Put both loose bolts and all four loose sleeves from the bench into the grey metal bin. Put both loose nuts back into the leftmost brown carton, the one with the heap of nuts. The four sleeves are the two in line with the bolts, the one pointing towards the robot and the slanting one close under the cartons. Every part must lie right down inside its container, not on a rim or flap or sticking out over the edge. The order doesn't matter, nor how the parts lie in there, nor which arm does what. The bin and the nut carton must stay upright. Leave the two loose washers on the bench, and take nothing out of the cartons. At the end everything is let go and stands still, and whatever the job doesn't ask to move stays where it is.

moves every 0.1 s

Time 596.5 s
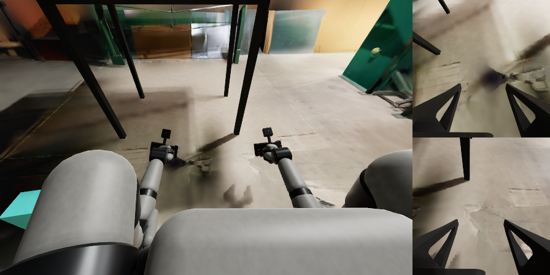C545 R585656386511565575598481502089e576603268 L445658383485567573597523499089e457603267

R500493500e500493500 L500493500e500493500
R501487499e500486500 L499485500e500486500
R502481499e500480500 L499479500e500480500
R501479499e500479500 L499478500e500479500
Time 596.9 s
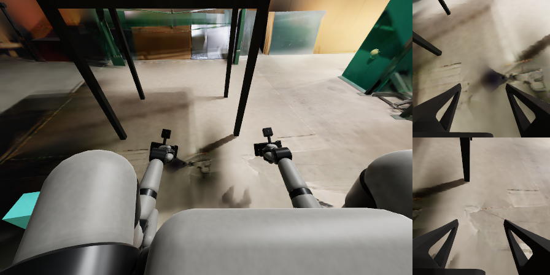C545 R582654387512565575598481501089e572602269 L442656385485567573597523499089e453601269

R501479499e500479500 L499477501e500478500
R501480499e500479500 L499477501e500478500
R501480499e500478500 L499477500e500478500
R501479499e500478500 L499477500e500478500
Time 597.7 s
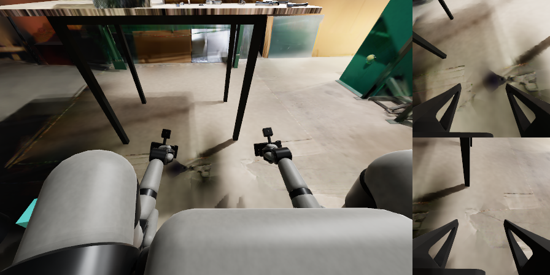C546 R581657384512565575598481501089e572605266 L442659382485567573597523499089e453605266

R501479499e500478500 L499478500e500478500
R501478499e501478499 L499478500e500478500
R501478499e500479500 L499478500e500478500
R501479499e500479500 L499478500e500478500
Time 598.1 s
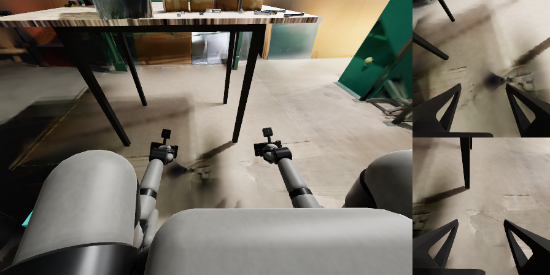C546 R585657382512565575598481501089e575604264 L445659380486567573597523498089e456604264

R501480499e500478500 L499478500e500478500
R501480499e500478500 L499478500e500478500
R501479499e500478500 L499478500e500478500
R501478499e500478500 L499478500e500478500
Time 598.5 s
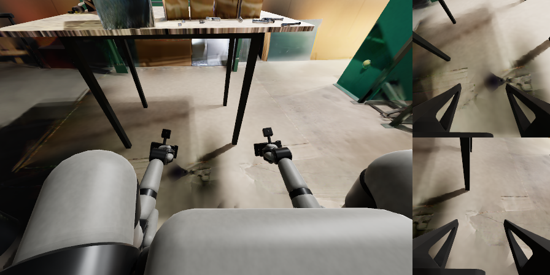C546 R580654389511565575598481502089e572602271 L441656386485567573597523500089e453601270

R501479499e500478500 L499478500e500478500
R501480499e500479500 L499478500e499478500
R501479499e500479500 L499478500e499479500
R501479499e500478500 L500478500e500478500
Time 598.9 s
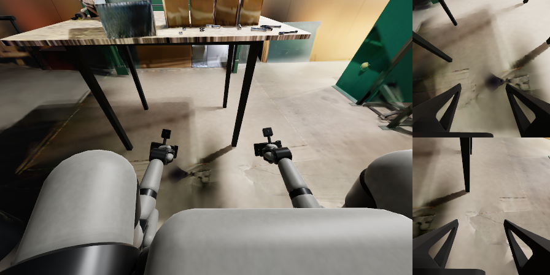C546 R581656386512565575598481501089e571604268 L441658385486567573597523498089e452603269

R501479499e500478500 L500478500e500478500
R501479499e500478499 L500477500e499478500
R501479499e500478500 L500478500e499478500
R501479499e500478500 L500478500e500478500
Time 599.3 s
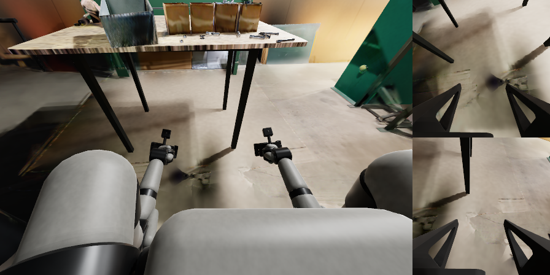C546 R586656383512565575598481501089e576603265 L446658381485567573597523499089e457603265

R501479499e500478499 L500477500e500478500
R501479499e500478499 L500477500e499478500
R501479499e500478500 L500478500e499478500
R501479499e500478500 L500478500e500478500
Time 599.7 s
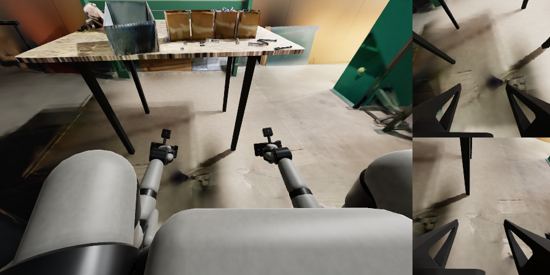C546 R582658385512565575598481501089e573605267 L443660383485567573597523499089e454605267

R500479500e500478500 L500478500e500478500
R500479500e500478500 L500478500e499478500
R500478500e501478500 L500477500e500478500
R500478500e501478500 L500477500e500478500
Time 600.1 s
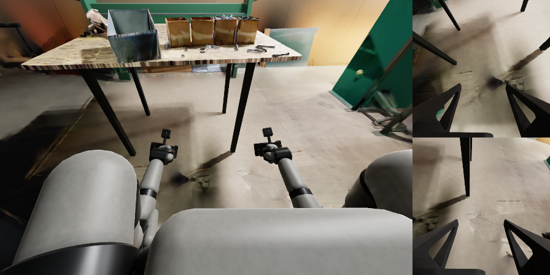C546 R583652384510565575598481503089e576599266 L443654379484567573597523501089e457599264

R500478500e500478500 L500478500e500478500
R501478500e500478500 L500478500e499478500
R500477500e500478500 L500477500e499478500
R500477500e500478500 L500477500e500478500
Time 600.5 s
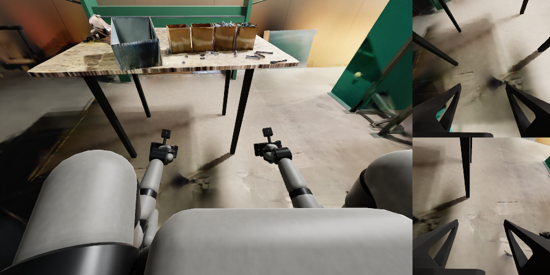C546 R580658388511565575598481502089e571606270 L440660385485567573597523500089e453605269

R500478500e500478500 L500478500e500478500
R500479500e500478500 L500478500e500478500
R500478500e500478500 L500477500e500478500
R500478500e500478500 L500477500e499478500
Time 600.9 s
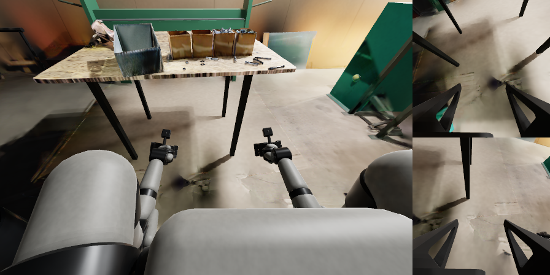C545 R580656385511565575598481502089e572603267 L440658382485567573597523499089e453603266

R500478500e500478500 L500477500e499478500
R500478500e500478500 L500478500e500478500
R500478500e500478500 L500478500e500478500
R500478500e500478500 L500477500e499478500
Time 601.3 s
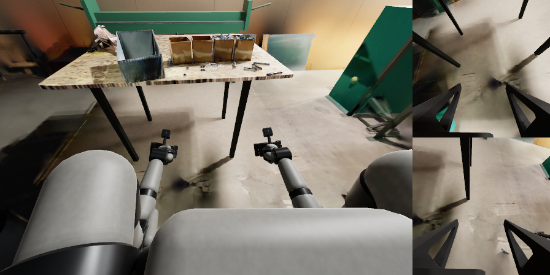C545 R583660386512565575598481501089e573608268 L443663384486567573597523498089e454607268

R500478500e500478500 L500477500e500478500
R500478500e500478500 L500478500e500478500
R500478500e500478500 L500478500e500478500
R500478500e500478500 L500477501e499478500
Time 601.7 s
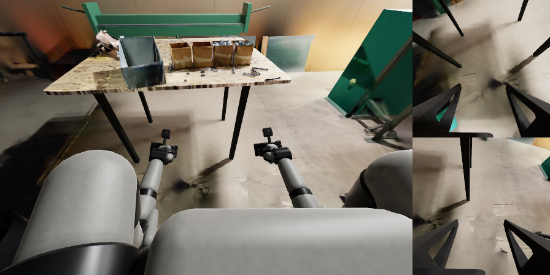C545 R581656390511565575598481502089e572604272 L442659388485567573597523499089e453603272

R500478500e500478500 L500477500e499478500
R500478500e500478500 L500478500e500478500
R500478500e500478500 L500477500e500478500
R500478500e500478500 L500478500e499478500
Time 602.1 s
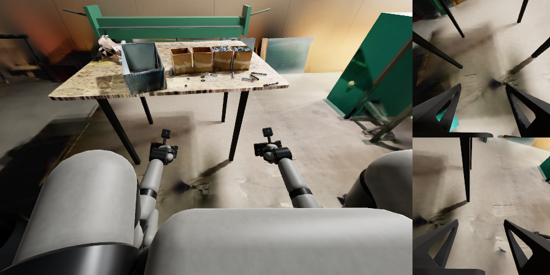C546 R585656384512565575598481501089e575604266 L445659383486567573597523498089e456604267

R500479500e500478500 L500478500e500478500
R500484500e500484500 L500483500e500484500
R500491500e500491500 L500490500e499491500
R500497500e500496500 L500496500e500496500
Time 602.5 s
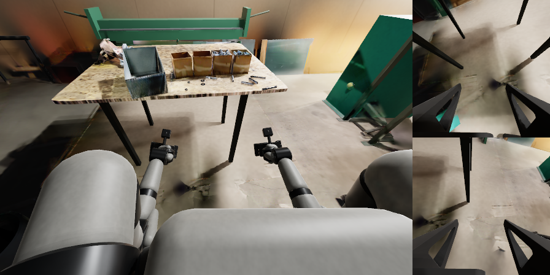C546 R581654384512565575598481501089e571601267 L441656384486567573597523498089e452601267

Re500498500 Le500498500
Re500498500 Le500498500
Re500498500 Le500498500
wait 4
R500492500e500492500 L500492500e500492500
R500484500e500485500 L500485500e500485500
R500479500e500480500 L500480500e500480500
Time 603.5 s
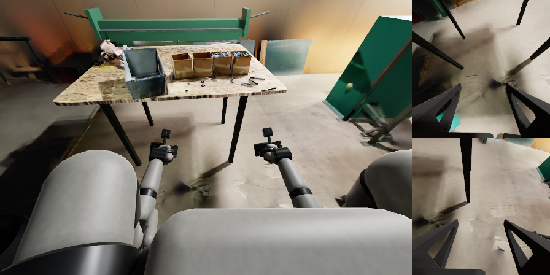C546 R581653384512565575598481501089e571600267 L441655384486567573597523498089e452600267

R500478500e500478500 L500478500e500478500
R500478500e500478500 L500478500e500478500
R500478500e500478500 L500478500e500478500
R500478500e500478500 L500479500e500478500
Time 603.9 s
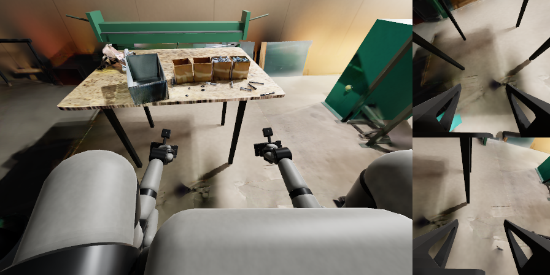C546 R584653387511565575598481502089e575601269 L444655384485567573597523499089e456600268

R500478500e500478500 L500478500e500478500
R500478500e500478500 L500479500e500478500
R500478500e500478500 L500478500e500478500
R500478500e500478500 L500479500e500478500
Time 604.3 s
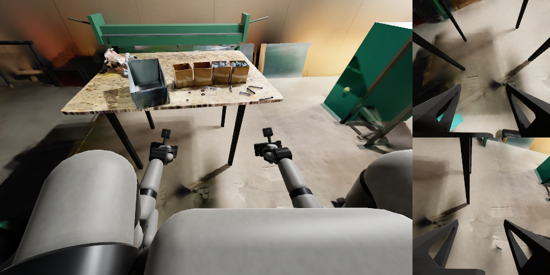C546 R584657387511565575598481502089e575604269 L444659384484567573597523500089e456604268

R500478500e500478500 L500479500e500478500
R500478500e500478500 L500479499e500478500
R500478500e500478500 L500478500e500478500
R500478500e500478500 L500478500e500478500
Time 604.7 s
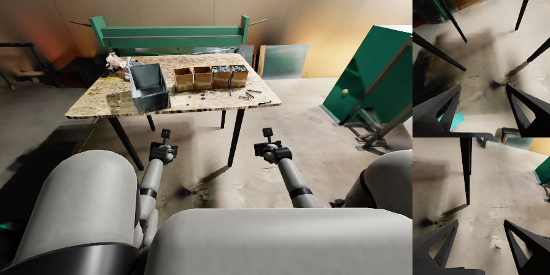C546 R582657385512565575598481501089e572604267 L442658384486567573597523498089e453604268

R500478500e500478500 L500478500e500478500
R500478500e500478500 L500479500e500478500
R500478500e500478500 L500479500e500478500
R500478500e500478500 L500478500e500478500
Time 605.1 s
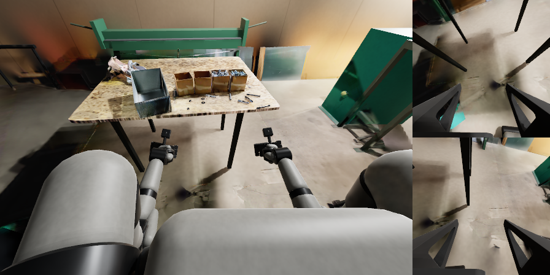C546 R584654387511565575598481502089e575602269 L444656384485567573597523499089e456602268

R500478500e500478500 L500478500e500478500
R500478500e500478500 L500478500e500478500
R500478500e500478500 L500479500e500478500
R500478500e500478500 L500479500e500478500
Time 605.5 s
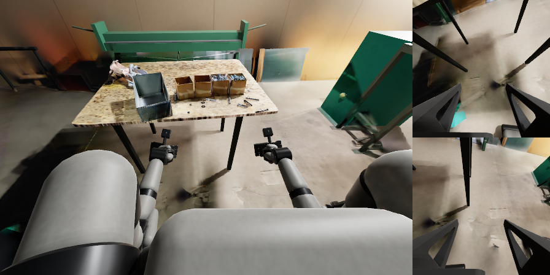C546 R582655385512565575598481501089e572602267 L442657383485567573597523499089e453602267

R500477500e500478500 L500478500e500478500
R500477500e500478500 L500478500e500478500
R500477501e500478500 L500479500e500478500
R500478501e500479500 L500480500e500479500
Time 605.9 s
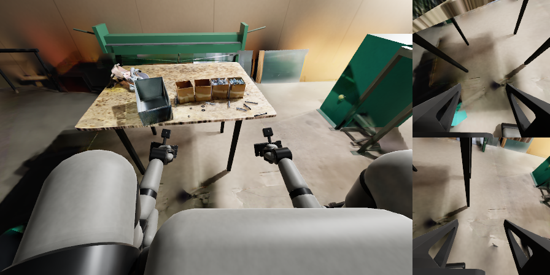C545 R583655387511565575598481503089e575603270 L443657384484567573597523500089e455603268

R500486500e500486500 L500486500e500486500
R500493500e500493500 L500493500e500493500
R500497500e500497500 L500498500e500497500
Re499499500 Le500499500
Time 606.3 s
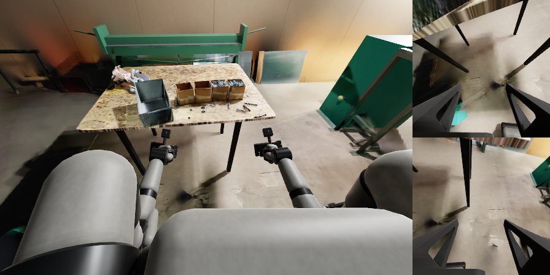C545 R582652384512565575598481501089e573599266 L442654383485567573597523498089e453599266

Re499499500 Le500499500
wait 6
R498493497497493499460 L501506489498500499500
R496486494495487498460 L502513478496499499500
R498479492494481496463 L503523465494499498500
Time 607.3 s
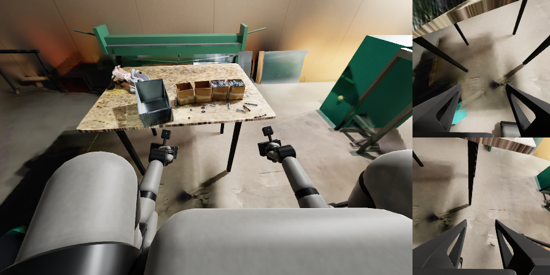C545 R581648382505568573597479514048e578597265 L443655379486568572598522498089e453600263

R498477491492479496484 L503531457492499498500
R498473491491477496500 L504534453491499498500
R498469491492476495500 L504533452491498498500e509509469
R498467489491474495500 L505534449490498497500e511509468
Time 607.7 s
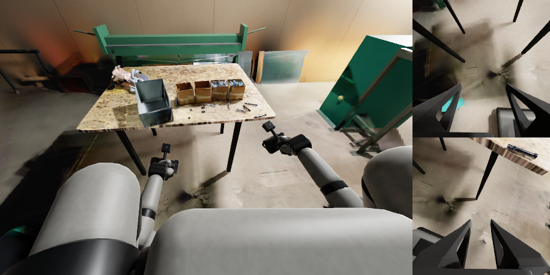C545 R578638378486577563586478547037e594587265 L444667362487576564598519498089e454603252

R497468487490473495500 L506537446490498497500
R499466487490473494500 L508538444490499497500
R498463488490473494500 L506538442489499497500
R497461488491473495500 L505539439488499497500
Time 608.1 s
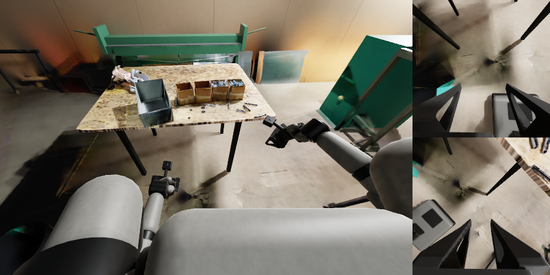C545 R576626372471586541560483578037e608569268 L447681342489584553599514497089e456605240

R499460489492473495500 L506539439489498496500
R500461488492475494500 L506539439489498496500
R500463487491476494500 L506539439489499497500
R500464488492478495500 L506538441489499497500
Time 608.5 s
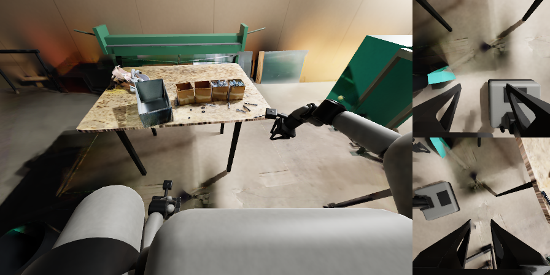C545 R573611366465592519527491596037e613553271 L449696319492591540600510497089e458605231

R499464489493479496500 L507538441489498496500e510498479
R502468490494482496500 L507536443490498496500e510498482
R501471489494484496500 L507534445491499497500
R501474490495487496500 L508532448491499497500
